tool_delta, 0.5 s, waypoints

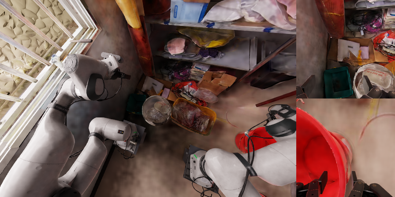R 903 1074 62, -8 97 -23, 20 25 95, 50. L -256 525 384, 15 88 44, 93 3 -38, 89. Camera 1346, -16 92 36, 99 17 0

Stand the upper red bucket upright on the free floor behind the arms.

R491507531498498500450
